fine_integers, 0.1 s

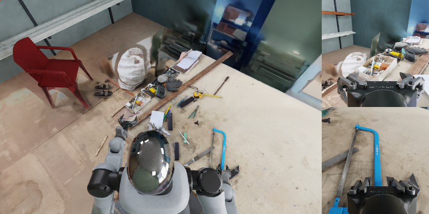R 183 -450 26, 68 -32 -66, -28 -94 17, 38. L 542 219 102, 95 -14 -28, -14 -99 3, 102. Camera -147 -31 1220, 56 1 -83, 1 -100 -1
18322,-45008,2611,26198,-2842,11314,3849,54160,21912,10230,24259,-1441,18233,10180

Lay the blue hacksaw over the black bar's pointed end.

18403,-45008,2055,26191,-2824,11323,3340,54160,21912,10230,24259,-1441,18233,10180
